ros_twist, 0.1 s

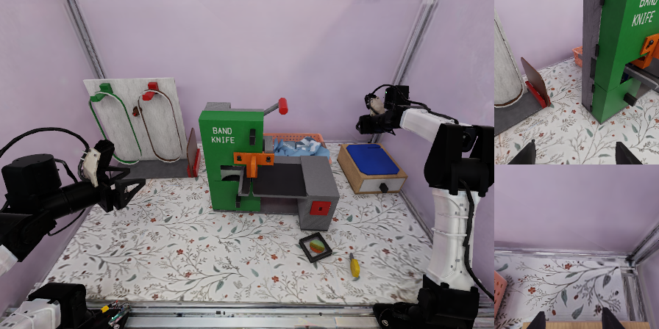R 628 -443 169, 80 6 -60, 10 -100 3, 44. L 252 293 252, 76 -59 -26, -61 -79 -1, 66. Camera -174 6 647, 77 1 -64, 0 -100 -1

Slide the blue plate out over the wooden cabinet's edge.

right_twist: {linear: {x: 0.032, y: 0.005, z: -0.006}, angular: {x: 0.00, y: 0.02, z: 0.02}}
right_gripper: {position: 0.044}
left_twist: {linear: {x: 0.000, y: 0.000, z: 0.000}, angular: {x: 0.00, y: 0.00, z: 0.00}}
left_gripper: {position: 0.066}
